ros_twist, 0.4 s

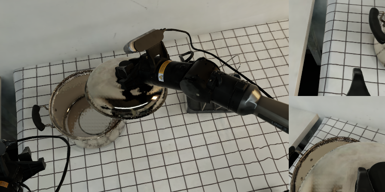R 382 28 279, 62 55 -56, 51 -83 -25, 36. L 238 314 225, 72 4 -69, 7 -100 1, 41. Camera 17 67 835, 44 -10 -89, -22 -98 0

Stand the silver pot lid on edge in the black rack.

right_twist: {linear: {x: -0.002, y: -0.105, z: 0.036}, angular: {x: 0.15, y: 0.28, z: -0.34}}
right_gripper: {position: 0.000}
left_twist: {linear: {x: 0.000, y: 0.000, z: 0.000}, angular: {x: 0.00, y: 0.00, z: 0.00}}
left_gripper: {position: 0.042}
